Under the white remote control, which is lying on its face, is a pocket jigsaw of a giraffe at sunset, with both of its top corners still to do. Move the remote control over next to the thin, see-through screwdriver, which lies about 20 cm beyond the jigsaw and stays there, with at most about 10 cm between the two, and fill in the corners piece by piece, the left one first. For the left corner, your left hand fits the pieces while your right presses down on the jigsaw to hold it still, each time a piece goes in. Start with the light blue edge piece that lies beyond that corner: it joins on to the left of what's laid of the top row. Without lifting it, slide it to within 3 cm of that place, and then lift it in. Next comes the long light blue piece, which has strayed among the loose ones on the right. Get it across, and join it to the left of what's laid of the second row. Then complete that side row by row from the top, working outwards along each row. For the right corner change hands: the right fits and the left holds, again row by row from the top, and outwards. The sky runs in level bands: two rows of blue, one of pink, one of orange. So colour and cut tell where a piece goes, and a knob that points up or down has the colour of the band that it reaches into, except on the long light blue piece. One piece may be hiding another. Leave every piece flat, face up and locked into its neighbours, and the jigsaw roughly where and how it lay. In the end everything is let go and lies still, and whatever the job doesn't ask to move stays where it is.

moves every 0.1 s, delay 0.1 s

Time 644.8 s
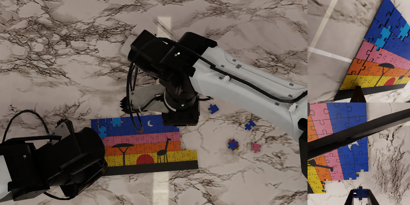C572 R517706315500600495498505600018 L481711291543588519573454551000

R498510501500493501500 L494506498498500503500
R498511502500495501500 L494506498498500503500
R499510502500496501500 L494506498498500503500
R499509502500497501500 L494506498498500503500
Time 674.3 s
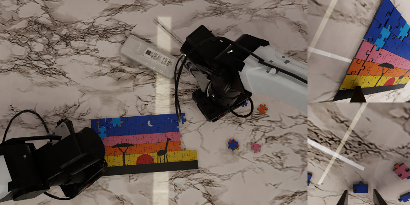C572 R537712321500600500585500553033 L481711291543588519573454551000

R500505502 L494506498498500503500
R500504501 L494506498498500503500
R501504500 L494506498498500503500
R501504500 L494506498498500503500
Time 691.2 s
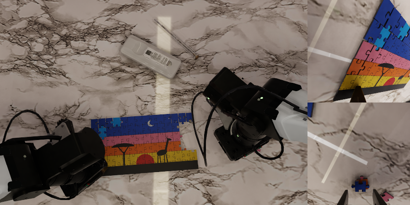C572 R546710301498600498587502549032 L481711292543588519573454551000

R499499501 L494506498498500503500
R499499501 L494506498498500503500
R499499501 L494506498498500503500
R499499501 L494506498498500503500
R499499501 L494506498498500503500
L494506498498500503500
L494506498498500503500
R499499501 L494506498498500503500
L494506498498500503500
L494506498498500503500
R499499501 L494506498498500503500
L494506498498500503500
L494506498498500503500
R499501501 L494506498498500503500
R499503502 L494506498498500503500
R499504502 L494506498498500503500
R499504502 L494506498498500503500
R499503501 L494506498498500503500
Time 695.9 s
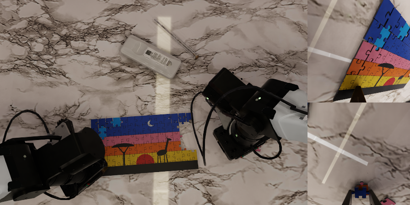C572 R546712302498600498587502549023 L481711292543588519573454551000

R483461510501506501500 L494506498498500503500
R468462518502510502500 L494506498498500503500
R461471520502513502500 L494506498498500503500
R467484513499513499500 L494506498498500503500
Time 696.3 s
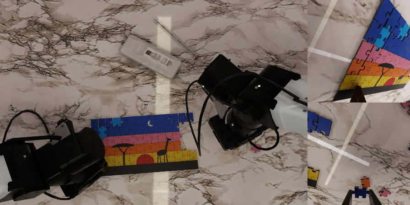C572 R540703308496600501590504544023 L481711292543588519573454551000

R465492509498513498500 L494506498498500503500
R463493508498514498500 L494506498498500503500
R463491509499513500500 L494506498498500503500
R464491506500515500500 L494506498498500503500
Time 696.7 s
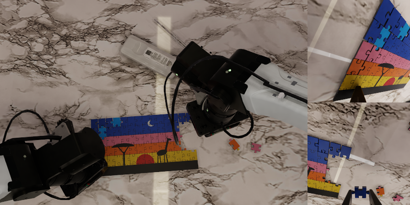C572 R529703312497600499594503534023 L481711292543588519573454551000

R469491502500517500500 L494506498498500503500
R477491499500514500500 L494506498498500503500
R483499497500514500500 L494506498498500503500
R490505496500514500500 L494506498498500503500
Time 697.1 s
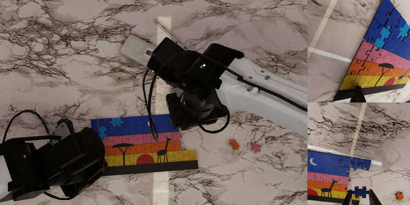C572 R522703312497600499597503523023 L481711292543588519573454551000

R491508497500514500500 L494506498498500503500
R492510497500512500500 L494506498498500503500
R492510498500510500500 L494506498498500503500
R494511499501508500500 L494506498498500503500
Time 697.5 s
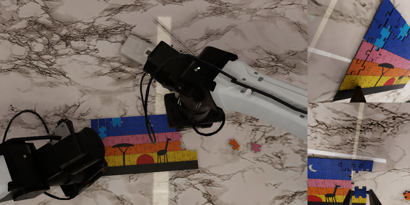C572 R521705312497600499599503512023 L481711292543588519573454551000

R496511499500507500500 L494506498498500503500
R497509498500505500500 L494506498498500503500
R497508498501504500500 L494506498498500503500
R497509499 L494506498498500503500
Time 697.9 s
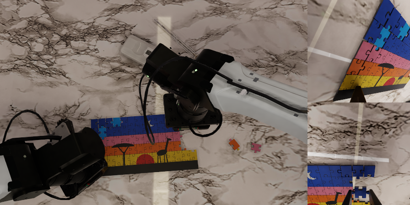C572 R521708313497600499600503508023 L481711292543588519573454551000

R498507499 L494506498498500503500
R497505499 L494506498498500503500
R497503499 L494506498498500503500
R498502498 L494506498498500503500
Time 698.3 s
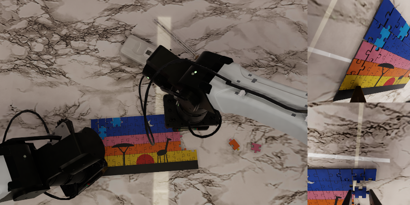C572 R520709313497600500600503507023 L481711292543588519573454551000

R498502498 L494506498498500503500
R499502498 L494506498498500503500
R499502498 L494506498498500503500
R499501498 L494506498498500503500
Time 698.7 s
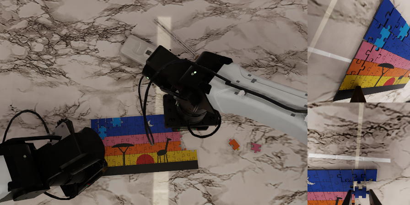C572 R520710313497600499600503506023 L481711292543588519573454551000

L494506498498500503500
L494506498498500503500
L494506498498500503500
L494506498498500503500
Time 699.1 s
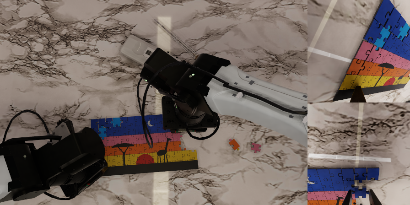C572 R520710312497600500600503506023 L481711292543588519573454551000

L494506498498500503500
L494506498498500503500
R500501501 L494506498498500503500
R500503501 L494506498498500503500
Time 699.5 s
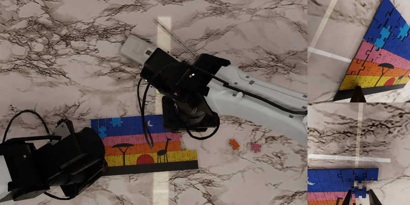C572 R520710312497600500600503506023 L481711292543588519573454551000

R500505500 L494506498498500503500
R500506500 L494506498498500503500
R500505500 L494506498498500503500
R499504500 L494506498498500503500
R499503501 L494506498498500503500
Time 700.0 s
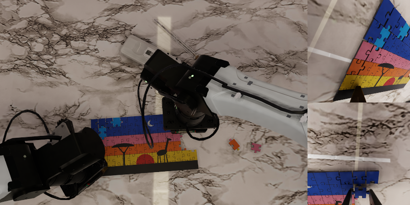C572 R520711312498600500600502506023 L481711292543588519573454551000

R499502500 L494506498498500503500
L494506498498500503500
L494506498498500503500
L494506498498500503500
L494506498498500503500
L494506498498500503500
L494506497498500503500
L494506498498500503500
L494506498498500503500
L494506498498500503500
L494506497498500503500
L494506498498500503500
L494506498498500503500
L494506498498500503500
R500500499 L494506498498500503500
R500500497 L494506498498500503500
R500500497 L494506498498500503500
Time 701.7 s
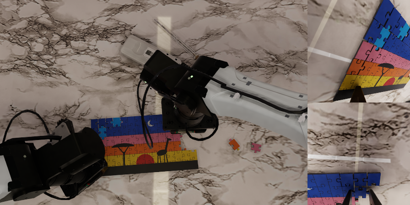C572 R520712312498600500600502506023 L481711292543588519573454551000

R500500497 L494506498498500503500
R500499498 L494506498498500503500
R500499498 L494506498498500503500
R500499498 L494506497498500503500
R500499498 L494506498498500503500
R500499498 L494506498498500503500
R500499498 L494506498498500503500
R500499498 L494506498498500503500
R500499498 L494506497498500503500
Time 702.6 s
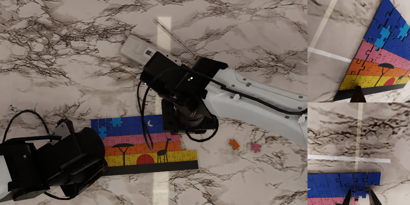C572 R520712312498600501600502506023 L481711292543588519573454551000

R500499498 L494506498498500503500
L494506498498500503500
L494506498498500503500
L494506498498500503500
L494506498498500503500
L494506497498500503500
L494506498498500503500
L494506498498500503500
L494506498498500503500
R500500500 L494506497498500503500
R500500502 L494506498498500503500
R499498502499500500514 L494506498498500503500
R499496502499500500509 L494506497498500503500
R499496503500500500506 L494506497498500503500
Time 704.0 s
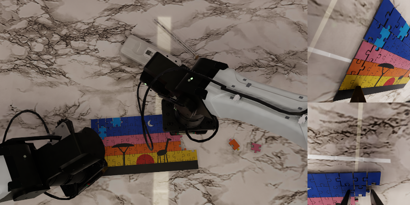C572 R520712311497600499600503506035 L481711292543588519573454551000

R499496505 L494506498498500503500
R498485507 L494506498498500503500
R498474508 L494506498498500503500
R499465508 L494506498498500503500
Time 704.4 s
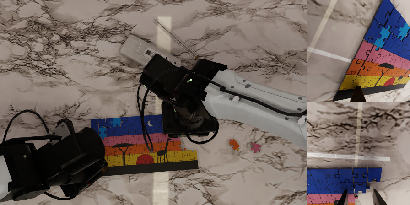C572 R521712310499600498600501506033 L481711292543588519573454551000

R497457509503501502500 L494506497498500503500
R495459510504501504500 L494506498498500503500
R496464510504501504500 L494506498498500503500
R495477510503501503500 L494506498498500503500
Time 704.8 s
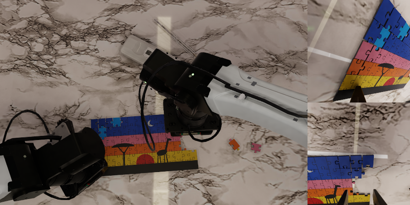C572 R522705309500600497600500506033 L481711292543588519573454551000

R494486512503501503500 L494506498498500503500
R492491513504501504500 L494506498498500503500
R491495514504501504500 L494506497498500503500
R491497514504501504500 L494506498498500503500
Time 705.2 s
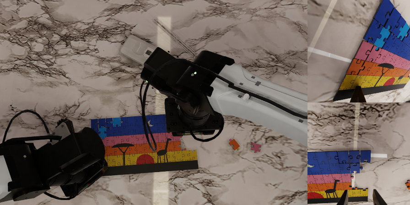C572 R522704309501600496600500506033 L481711292543588519573454551000

R491500513504501503500 L494506498498500503500
R491500513504501503500 L494506498498500503500
R492500513503501503500 L494506497498500503500
R493500512503501503500 L494506498498500503500
R494500512503501502500 L494506498498500503500
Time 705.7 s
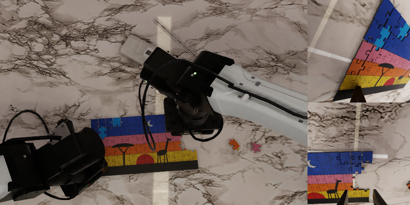C572 R521704309500600497600501506033 L481711292543588519573454551000

R494500512503501502500 L494506498498500503500
R495500512503501502500 L494506498498500503500
R495500512503501502500 L494506498498500503500
R496500511502501502500 L494506498498500503500
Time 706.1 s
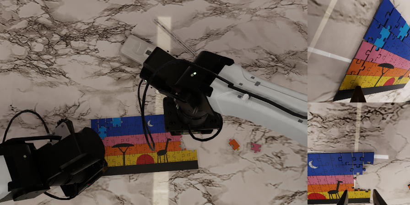C572 R521705309499600498600501506033 L481711292543588519573454551000

R496498509 L494506497498500503500
R497497507 L494506498498500503500
R498496506 L494506498498500503500
R500498504 L494506498498500503500
